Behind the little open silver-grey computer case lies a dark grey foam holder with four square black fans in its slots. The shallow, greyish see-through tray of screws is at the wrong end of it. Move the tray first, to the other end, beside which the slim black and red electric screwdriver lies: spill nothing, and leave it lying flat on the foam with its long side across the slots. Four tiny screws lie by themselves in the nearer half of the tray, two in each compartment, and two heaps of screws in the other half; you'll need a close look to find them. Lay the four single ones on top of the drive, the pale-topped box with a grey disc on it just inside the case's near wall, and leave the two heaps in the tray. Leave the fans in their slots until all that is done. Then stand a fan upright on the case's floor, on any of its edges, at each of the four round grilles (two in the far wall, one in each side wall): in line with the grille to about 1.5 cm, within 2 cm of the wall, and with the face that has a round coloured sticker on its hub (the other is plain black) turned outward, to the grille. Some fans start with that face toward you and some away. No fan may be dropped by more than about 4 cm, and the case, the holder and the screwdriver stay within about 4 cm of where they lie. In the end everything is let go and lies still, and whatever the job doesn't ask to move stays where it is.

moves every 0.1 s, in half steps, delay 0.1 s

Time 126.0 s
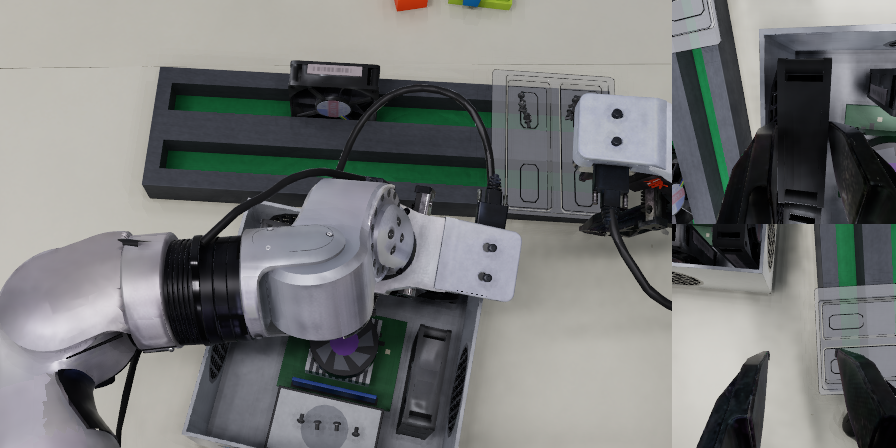C570 R547647308455589505513501599038e578598259 L518660299536592514479523405027e461613277

L502518500
L500520500
L500520500
L500516500
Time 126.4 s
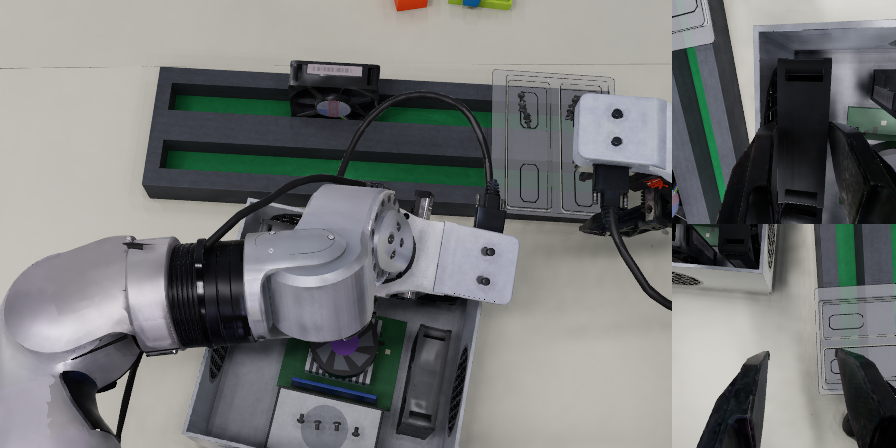C570 R547647308455589505513501599038e578598259 L518663299536592514479523405027e461614277

L500510500
L500506500
L500504498
L500504498
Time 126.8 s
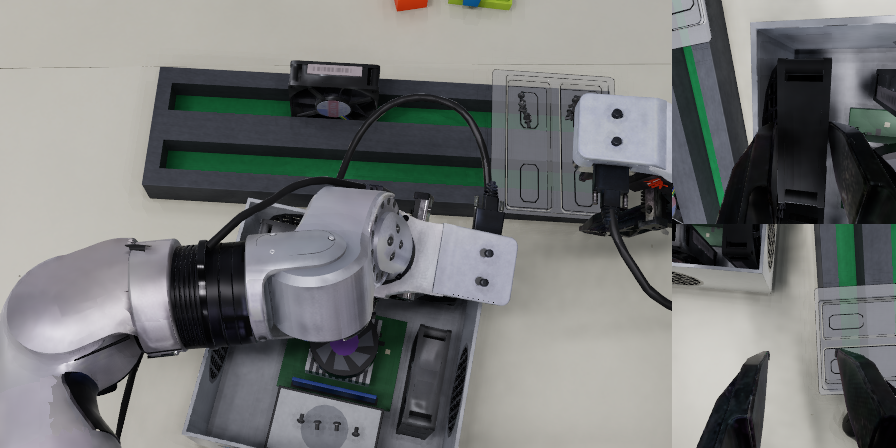C570 R547647308455589505513501599038e578598259 L518664299536592515479523405027e461615277

L500504496
L500504498
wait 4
L500502498500500500514
L500502498500500500506
hold
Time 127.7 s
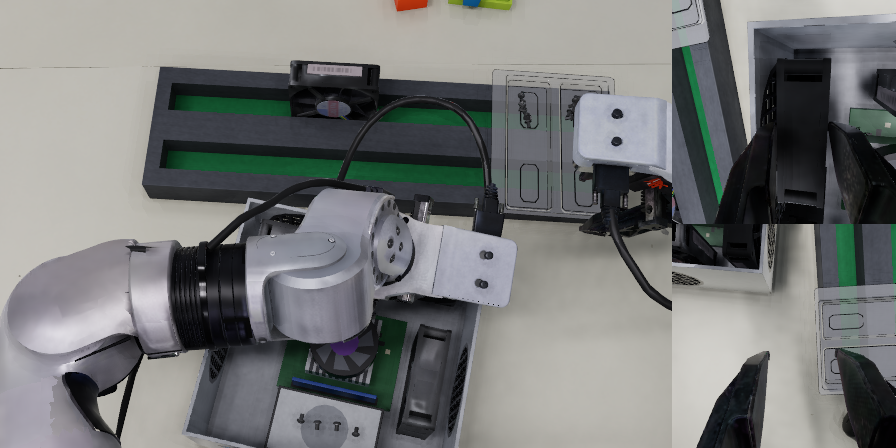C570 R547647308455589505513501599038e578598259 L518665299536592514479523405031e461615276

L498498504
hold
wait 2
L498490502
L496482500
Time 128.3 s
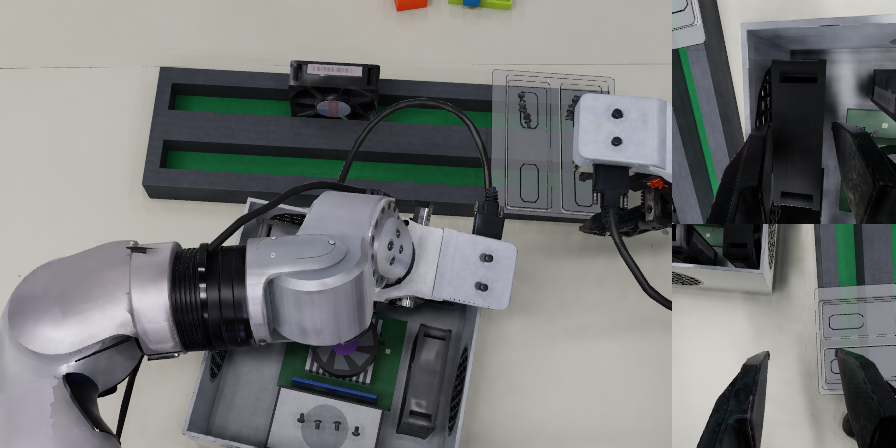C570 R547647308455589505513501599038e578598259 L518665299536592514479523405032e461615276

L492460498
L490442498
L481448521506496500500
L474464543510492502500
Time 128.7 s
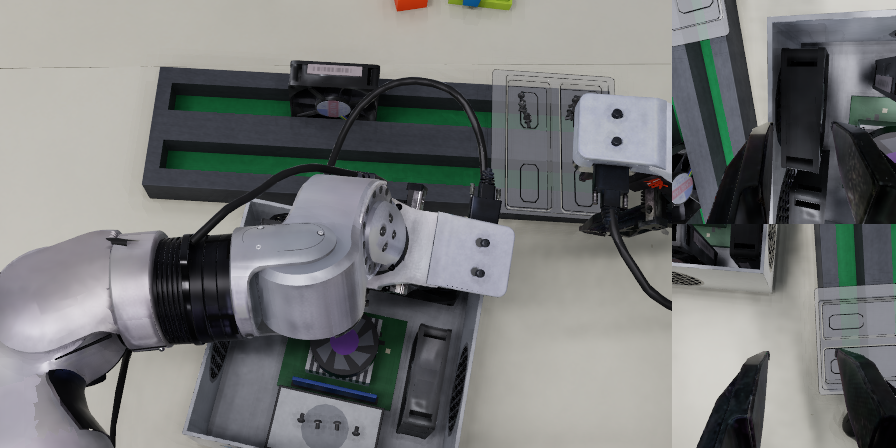C570 R547647308455589505513501599038e578598259 L516657300536592517480526405032e460611277

L472478551510492504500
L469484564514492503500
L467490570516490503500
L468492574518490503500
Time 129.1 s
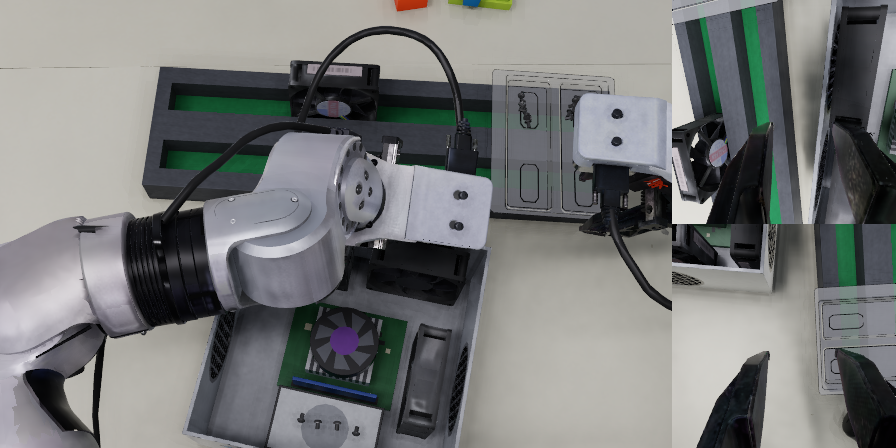C570 R547647308455589505513501599038e578598259 L511653310533591526484532407032e458607276

L468492576518490505500
L464494578516490505500
L465496572516490503500
L478498547510494502500
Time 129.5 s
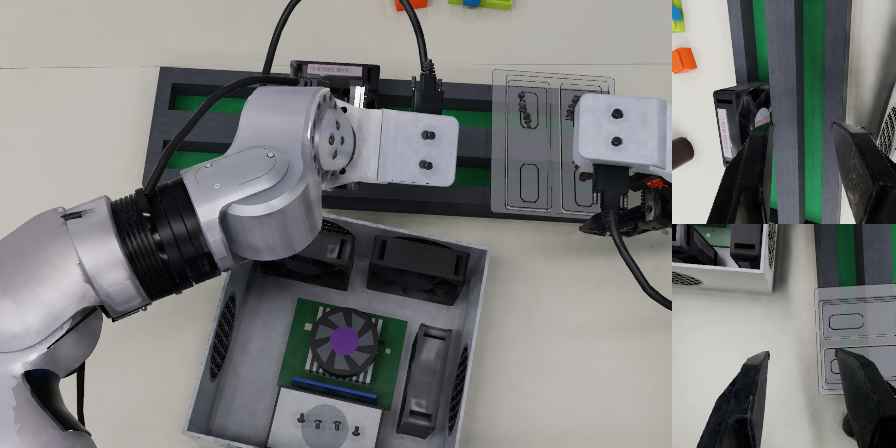C570 R547647308455589505513501599038e578598259 L505653323529588537490541410032e458607276

L484500539508496502500
L486502537508496504500
L484504537508496504500
L485504531506496502500
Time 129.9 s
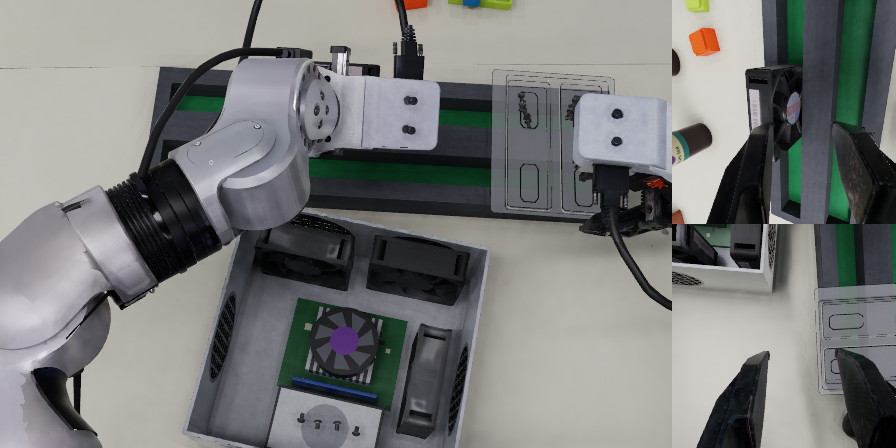C570 R547647308455589505513501599038e578598259 L502653331527586543493546412032e459608276

L487502525
L491502520504498502500
L493502516
L493502514
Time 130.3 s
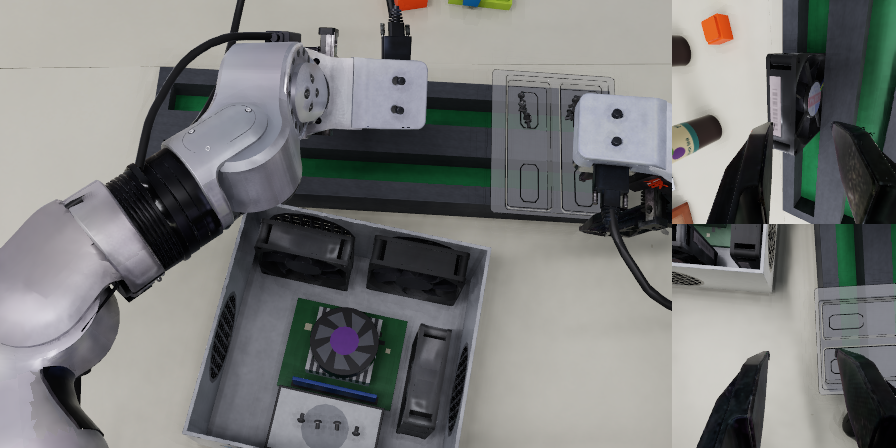C570 R547647308455589505513501599038e578598259 L500653335525585546494549413032e460608277

L491502516502498502500
L493502514
L496502508
L498502502
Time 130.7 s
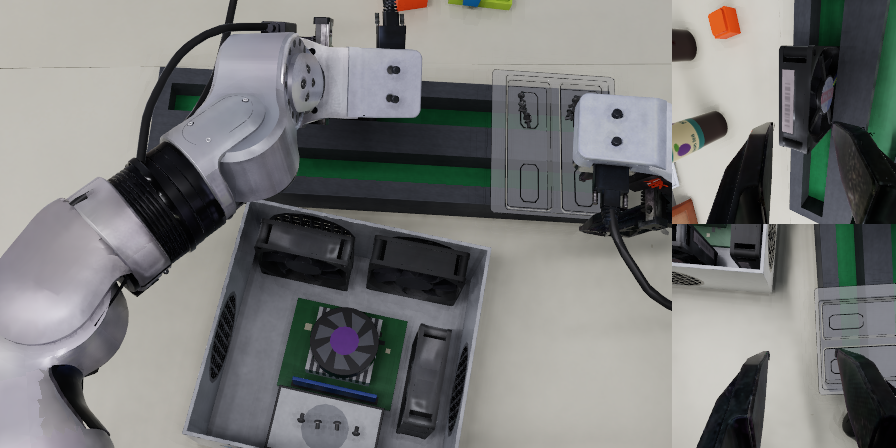C570 R547647308455589505513501599038e578598259 L498653338524584548495550414032e461608277

hold
hold
hold
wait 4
L502516508502500500515
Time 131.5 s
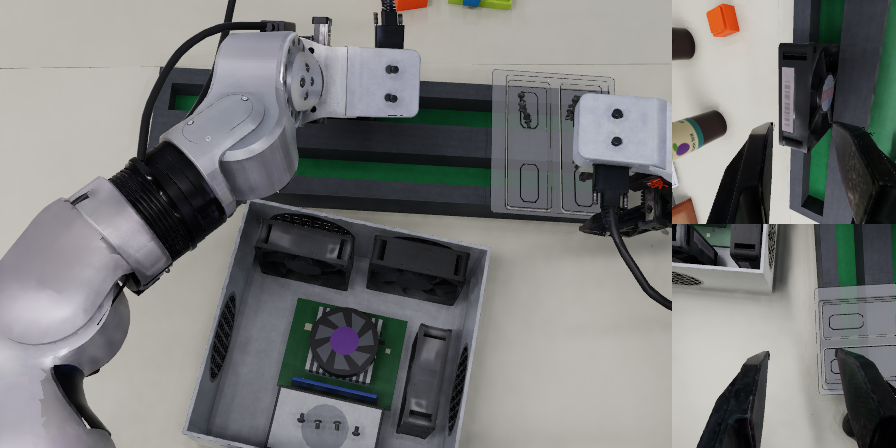C570 R547647308455589505513501599038e578598259 L498654338524585547495550413032e461609277

L505528514502500500515
L503534518502500500508
L499526516
L499522514
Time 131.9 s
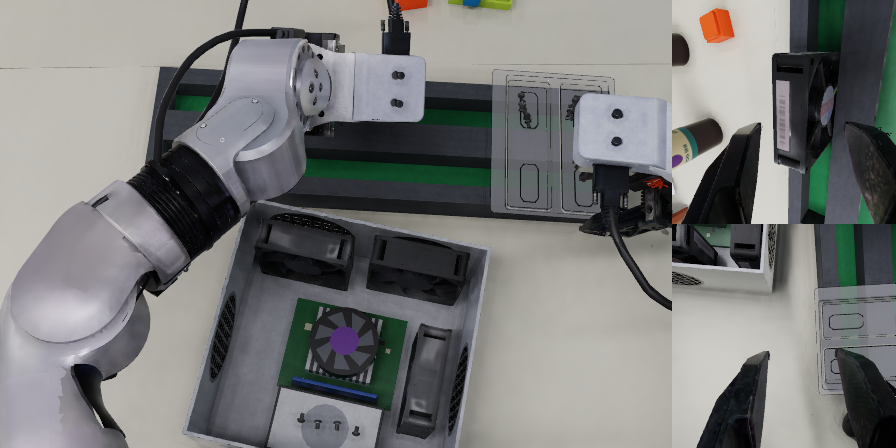C570 R547647308455589505513501599038e578598259 L500658339525585547494550414046e464611277

L499518512
L499516512
L497516512
L496516510
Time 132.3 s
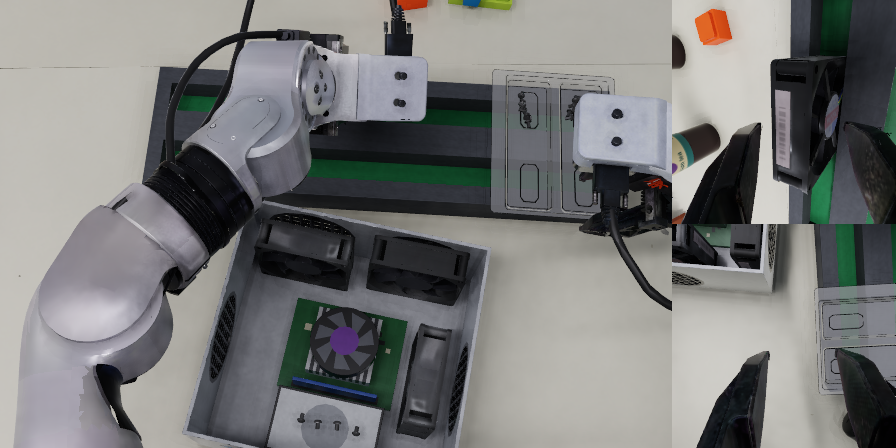C570 R547647308455589505513501599038e578598259 L501661341525584547494550414046e467613278

L496516510
L496512508
L496508506
L494504502
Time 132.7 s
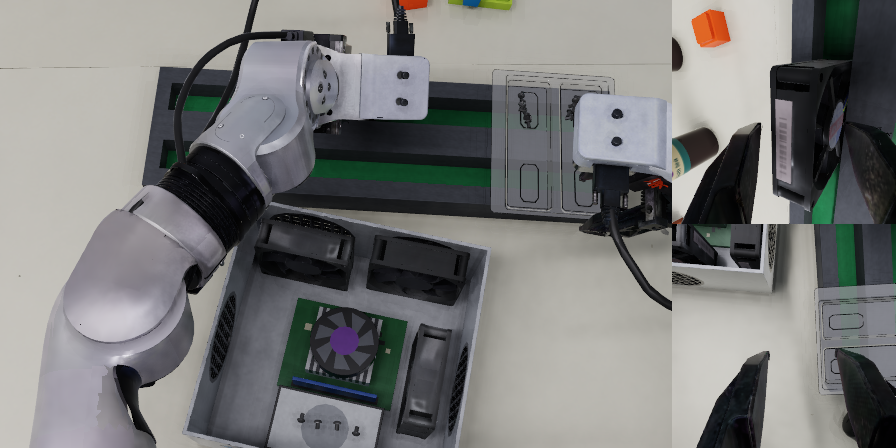C570 R547647308455589505513501599038e578598259 L501663342525584547494550414046e469614278

L496504500
L496504500
L492504502
L496502500
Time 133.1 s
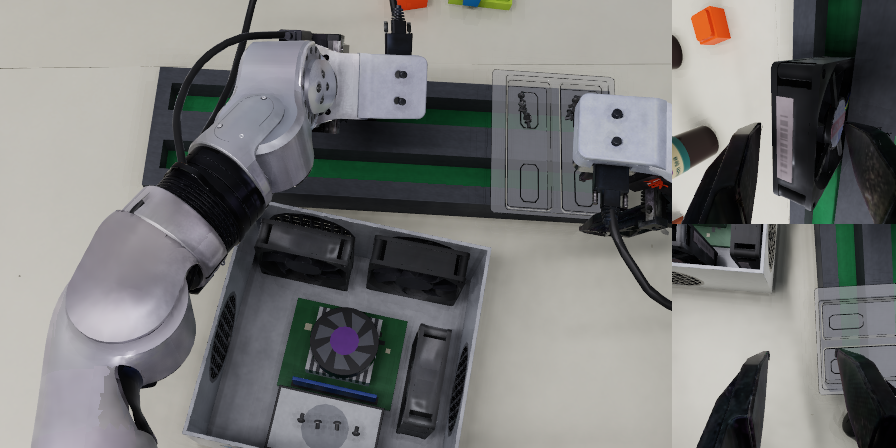C570 R547647308455589505513501599038e578598259 L501663343525584548494550414046e470614278

hold
hold
hold
hold
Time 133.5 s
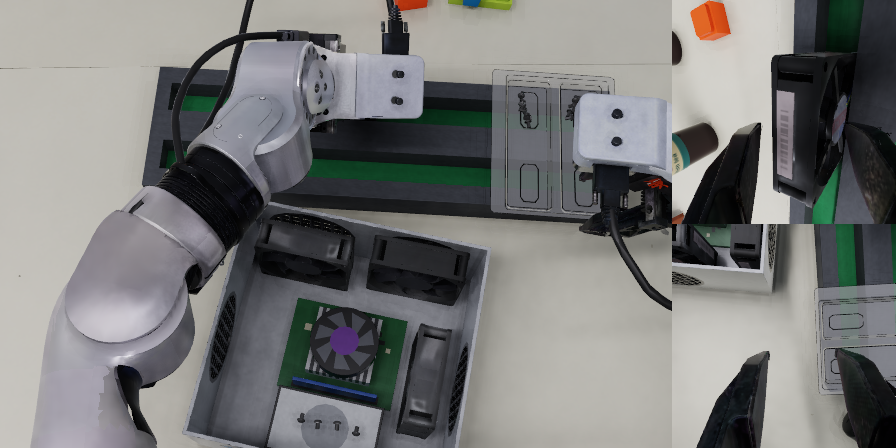C570 R547647308455589505513501599038e578598259 L500663343524584548495551414046e469614278

hold
L500500500500500498460
L500500500500500498460
L500500500500500500466
L500500500500500500466
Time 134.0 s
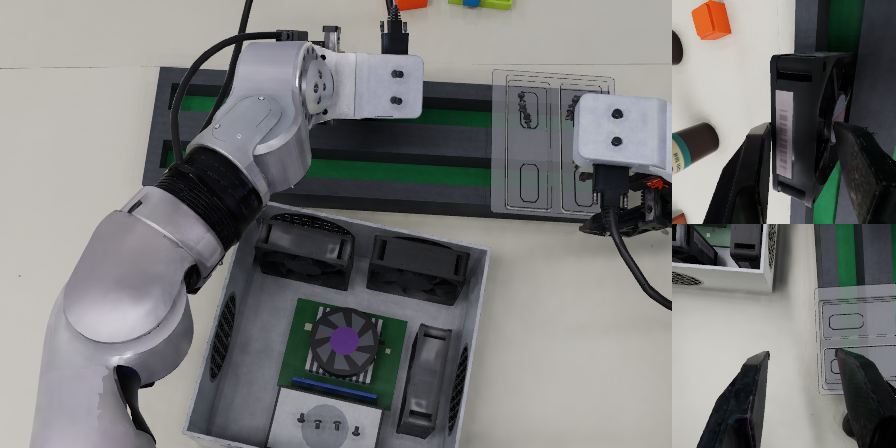C570 R547647308455589505513501599038e578598259 L500663343524584548495551414034e469614278

L500500500500500500466
L500494498
L500488496
L502458494
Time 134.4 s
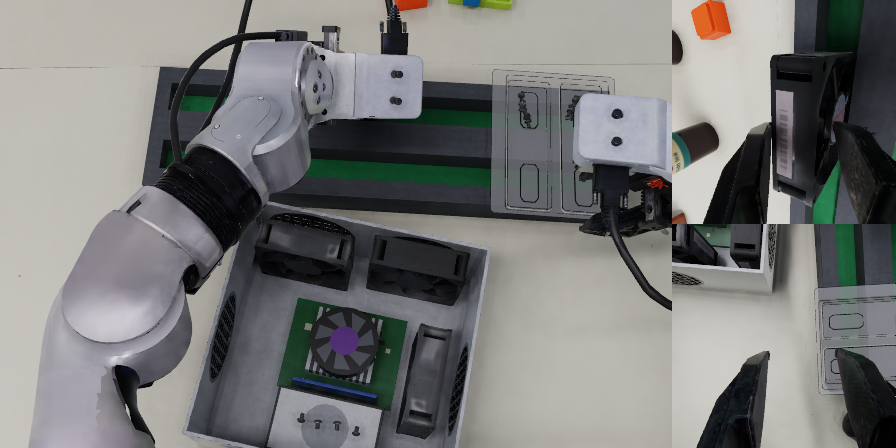C570 R547647308455589505513501599038e578598259 L500663343524584548495551414034e469614278

L502430496
L505416484500512500490
L509418470498522502490
L510434453494536504490
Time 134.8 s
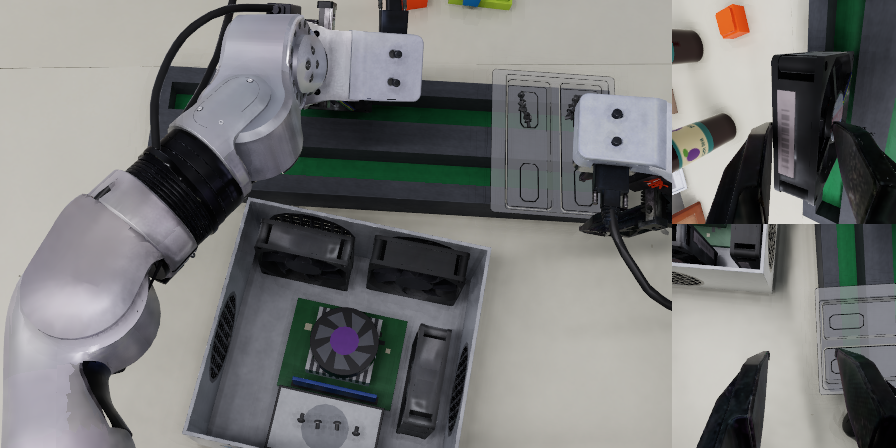C570 R547647308455589505513501599038e578598259 L498652341524585548491551414033e464608278

L513446445494544506490
L513452441494548506490
L513452441494548506490
L509460441494548504490
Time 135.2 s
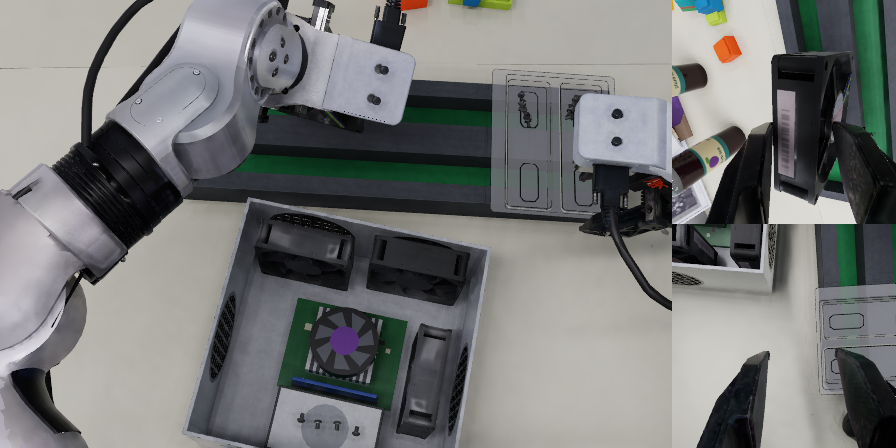C570 R547647308455589505513501599038e578598259 L498643332531587538470547417033e456602275

L505468444496548504490
L501478446496548504490
L501484448496548504490
L499488448496548504490
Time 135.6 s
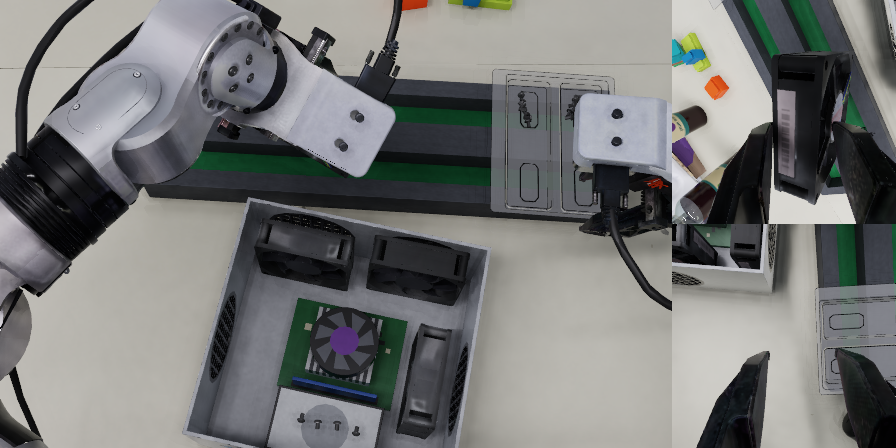C570 R547647308455589505513501599038e578598259 L497639322535590525446541427033e450599272

L495492448496546504490
L493494446496546504490
L493494446496548504490
L493494448494548504490
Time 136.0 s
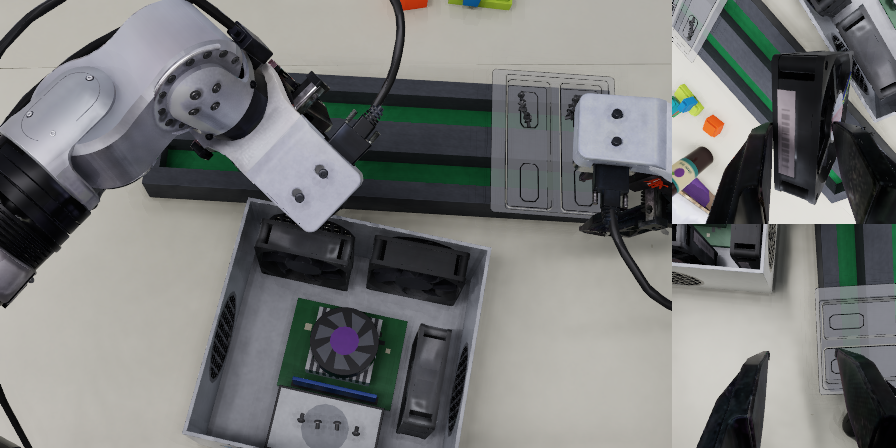C570 R547647308455589505513501599038e578598259 L494639313536592512426536443033e447599270

L495494446494548502490
L491494448494544502490
L489494448494544502490
L491494448494546502490
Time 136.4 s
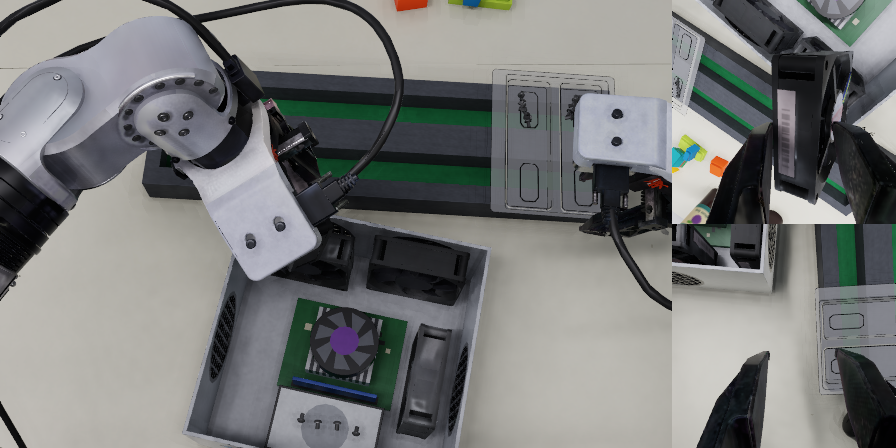C570 R547647308455589505513501599038e578598259 L491639304534594499412531464033e445600269

L491494448494546502490
L489494448494546502490
L489494448494546502490e500482496
L496494466496530500490e502476496
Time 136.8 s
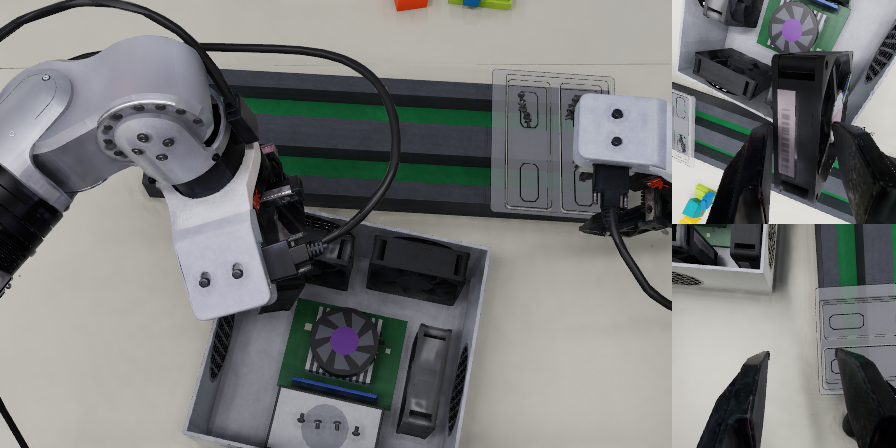C570 R547647308455589505513501599038e578598259 L488639295528595487404526488033e445600269

L494498468496526500490
L494502466494524500490
L496498466496528500490
L499496478496518500490
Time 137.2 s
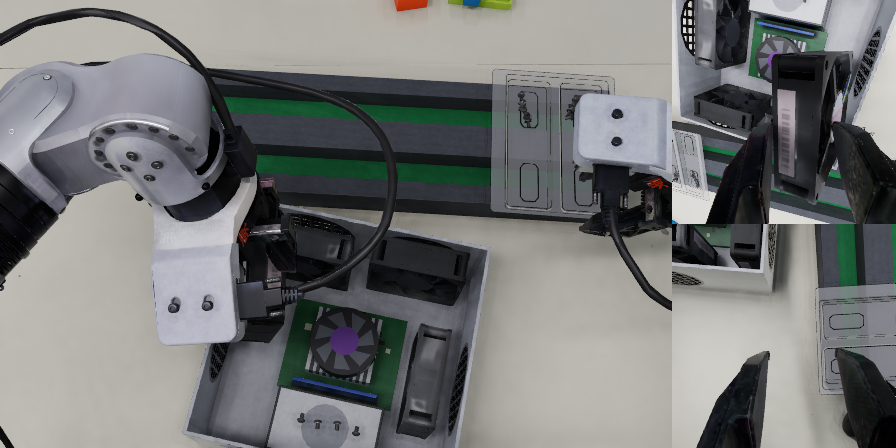C570 R547647308455589505513501599038e578598259 L486639290523595481403524504033e445597268

L499494482498516500490e506478498
L501494482498514500490e508474498
L499498480496516498490
L497504478492514498490
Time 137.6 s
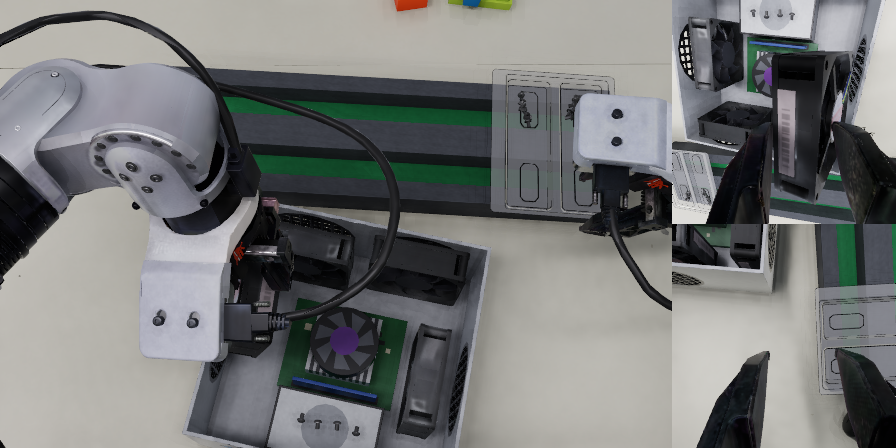C570 R547647308455589505513501599038e578598259 L485639287518596478403522514033e445594268

L499498480496514498490
L499498482496514500490e508482498
L501498488498510498490e508482500
L502498494
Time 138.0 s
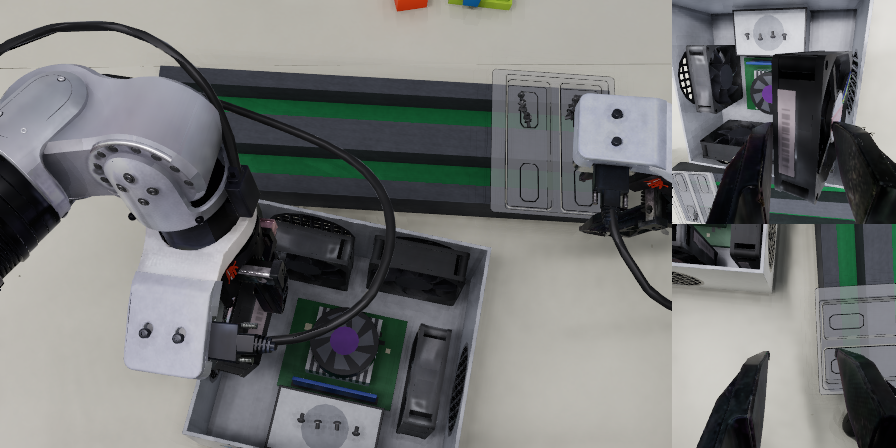C570 R547647308455589505513501599038e578598259 L484639284516596475405521522032e446593267

hold
hold
L504496502
L504496502
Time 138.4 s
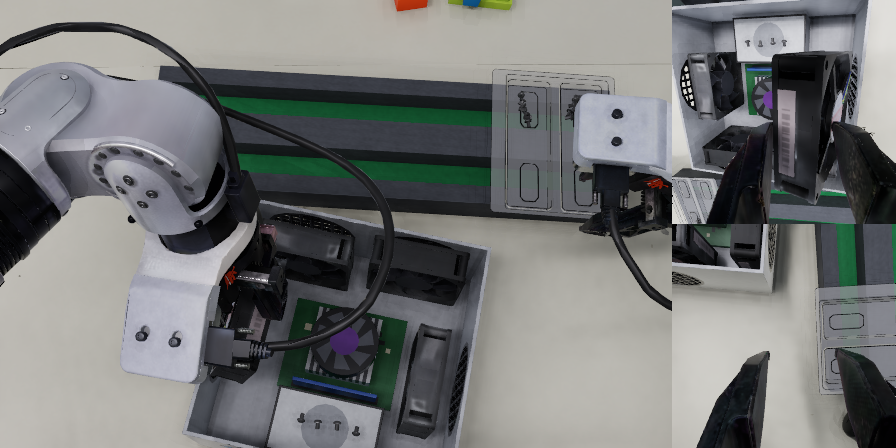C570 R547647308455589505513501599038e578598259 L484639283516595474405522523032e446592267

L504498502
hold
hold
hold
hold
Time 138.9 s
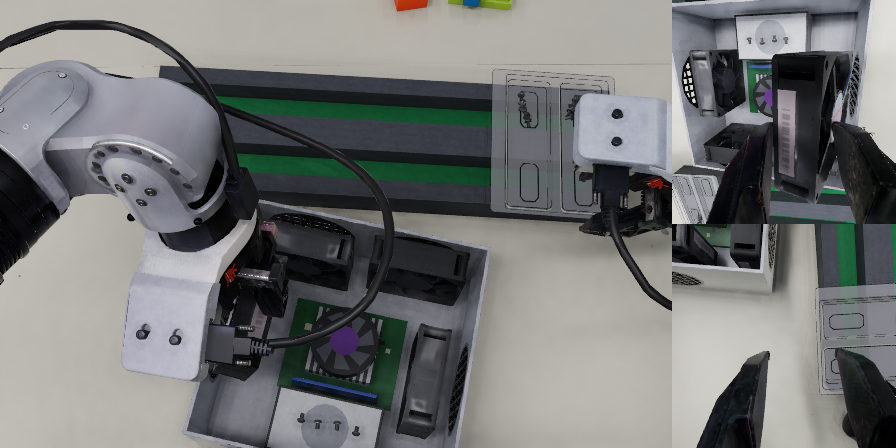C570 R547647308455589505513501599038e578598259 L484639283516595474405523523032e446592268

L500530498500500502490
L500560498
L496564500
L500560502
L502558502
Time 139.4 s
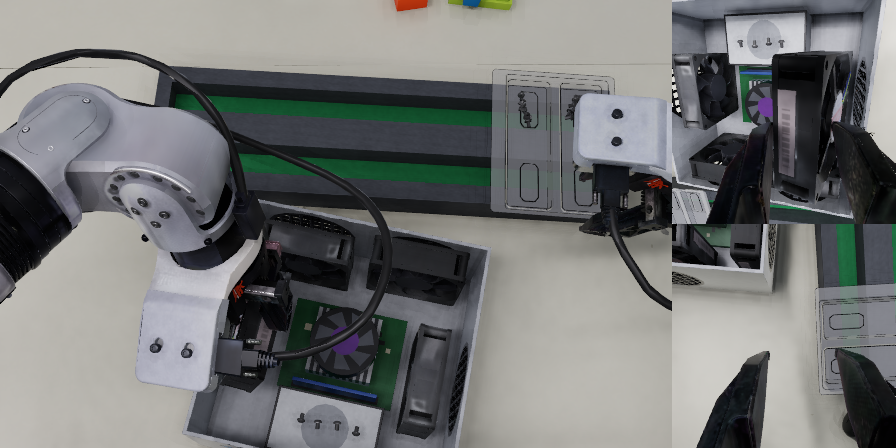C570 R547647308455589505513501599038e578598259 L485648283517595473405523522032e446596269

L500544502
L498536504
L496534502
L496536502
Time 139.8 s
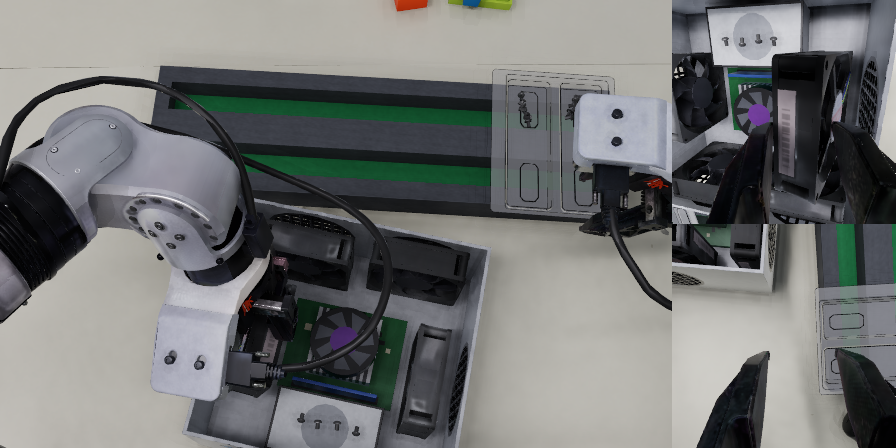C570 R547647308455589505513501599038e578598259 L485655283517595473405523522032e446601269

L496530504
L496524504
L496516502
L496516502
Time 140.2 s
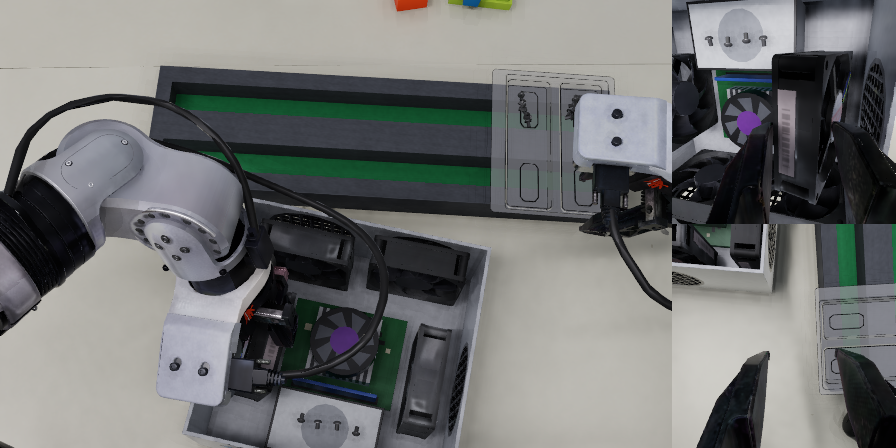C570 R547647308455589505513501599038e578598259 L485660283517595474405523523032e446604270

L496518502
L496520500
L496518502
L498512500
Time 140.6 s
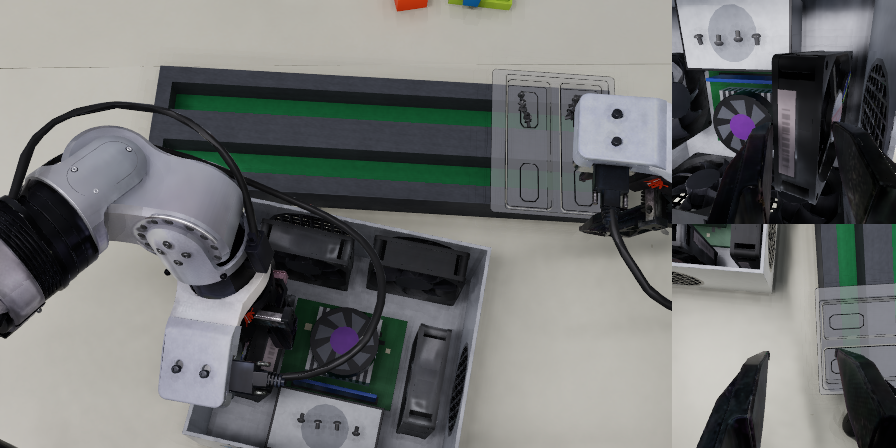C570 R547647308455589505513501599038e578598259 L485663283517595474405523522032e446605270

L498506502
L498504500
L496504500
L496504500
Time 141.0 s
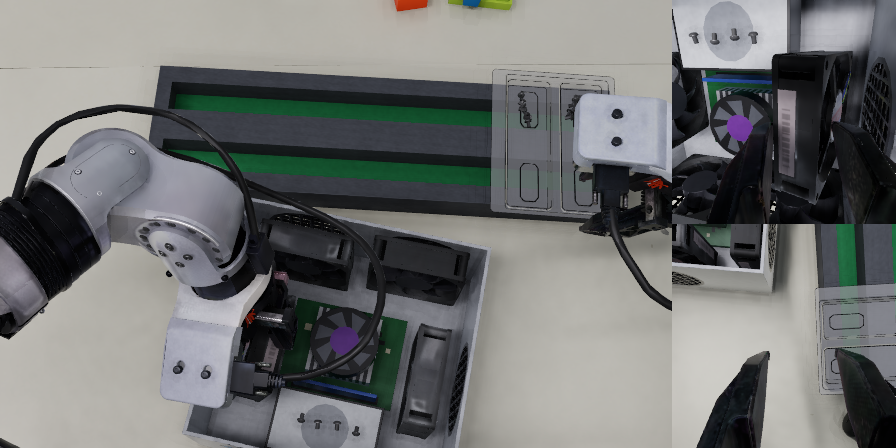C570 R547647308455589505513501599038e578598259 L485664283517595474405523522032e446606270

L498502500
L498502498
hold
L498500500500498502514
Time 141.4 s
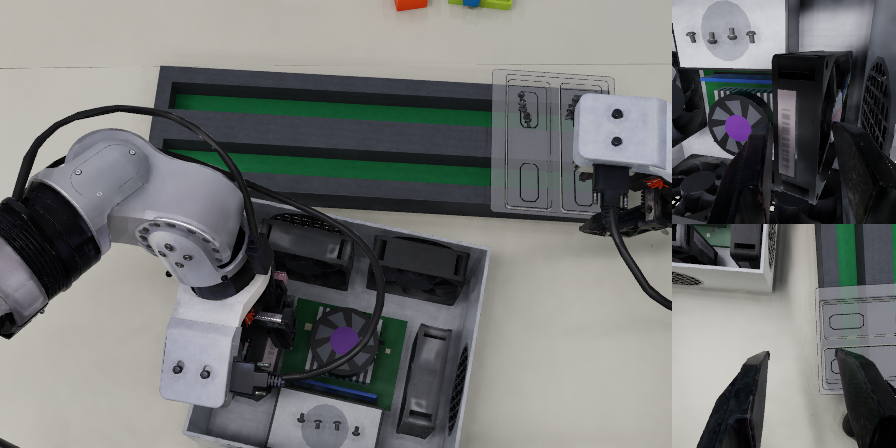C570 R547647308455589505513501599038e578598259 L484664283516595474405522522032e446606270

L498500500500498500505
hold
hold
hold
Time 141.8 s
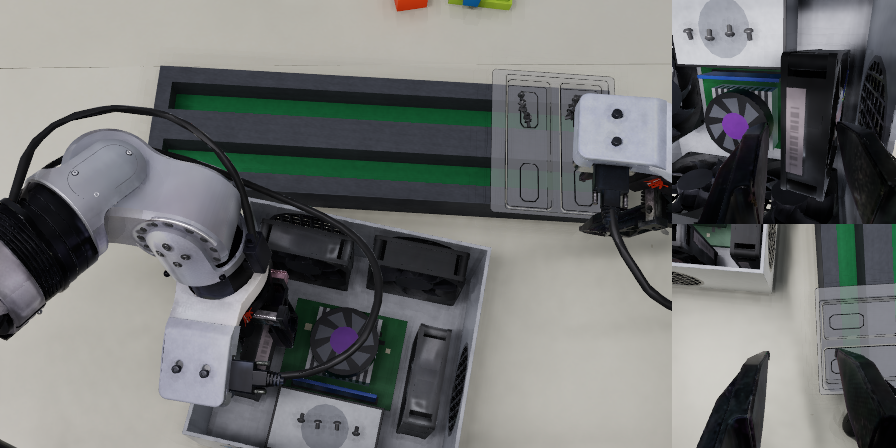C570 R547647308455589505513501599038e578598259 L484664283516595475405522521037e445606270

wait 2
L500500500500500506500
L498500500502500510500
L496500500503498522500
L492500502505498530500
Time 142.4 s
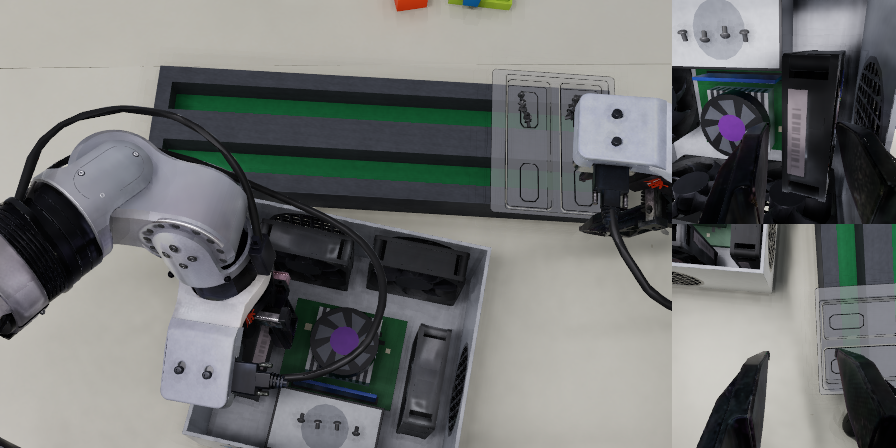C570 R547647308455589505513501599038e578598259 L484664283512596476404517522037e446605270

L492482502503498528500
L494464500503498522500
L486450499498488510500
L480446499494480504500
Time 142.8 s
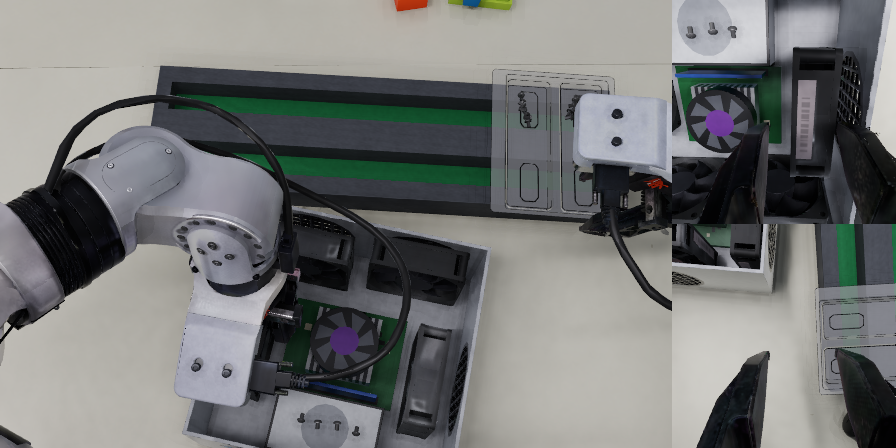C570 R547647308455589505513501599038e578598259 L482660284498598479402502522037e448601271

L466460502492468500500
L462474504490462498500
L454482506490458498500
L454482508490458496500e481482477
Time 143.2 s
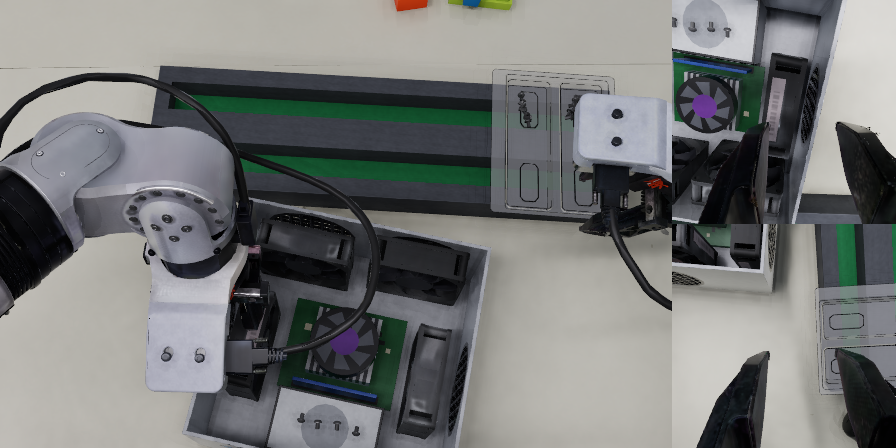C570 R547647308455589505513501599038e578598259 L476653284501597474400502503037e444597267

L454482510492458496500e483480479
L452486508490458498500
L454488506490456498500
L454486508490456498500
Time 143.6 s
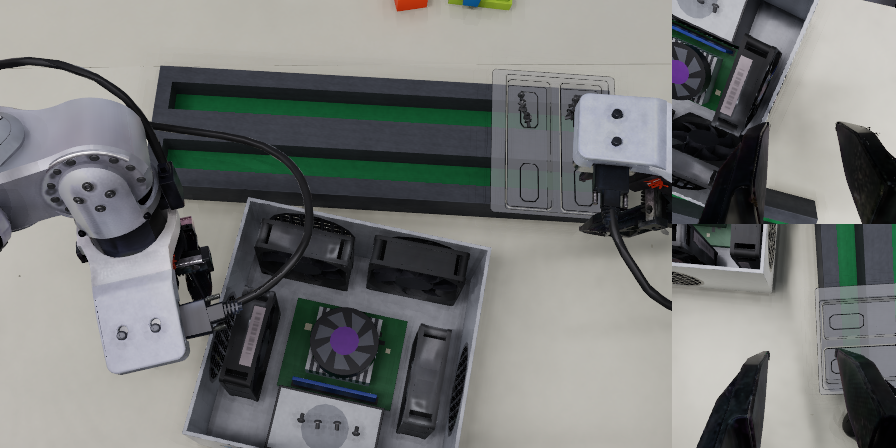C570 R547647308455589505513501599038e578598259 L468650285509595470403503478037e440595263

L456484510492458498500
L462486510494464498500
L468490508494472498500e500488494
L482494505496482498500e506486500
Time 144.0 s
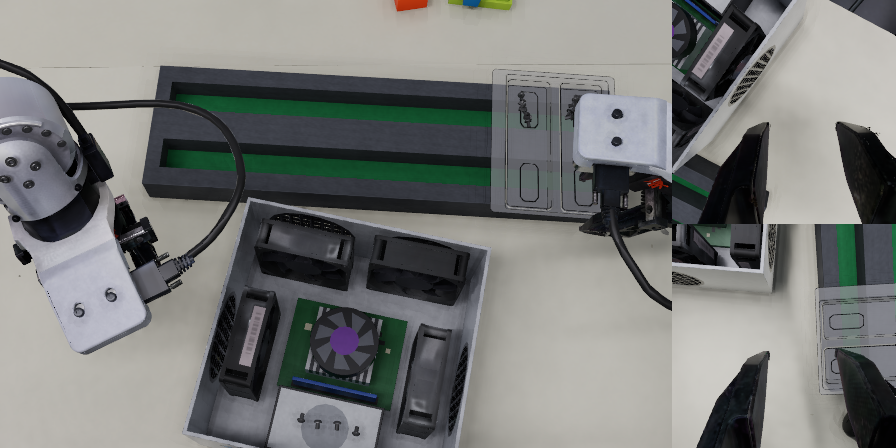C570 R547647308455589505513501599038e578598259 L461647286517594469410502456037e438594260

L484496503496486500500
L484500501496484500500
L482496505498484500500
L482494507498484500500
